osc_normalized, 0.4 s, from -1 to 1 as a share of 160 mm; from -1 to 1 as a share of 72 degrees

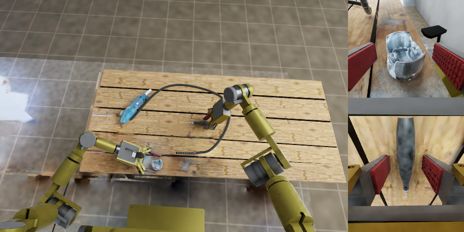R 616 -193 20, 0 35 -94, -100 0 0, 45. L 380 45 24, -16 -88 -45, -98 18 0, 75. Camera 62 -40 1196, 45 1 -90, 5 -100 1

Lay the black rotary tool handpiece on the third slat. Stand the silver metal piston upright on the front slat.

[-0.004, -0.004, 0.065, 0.000, 0.000, 0.000, -0.11, 0.000, 0.008, 0.065, 0.000, 0.000, 0.000, -0.84]
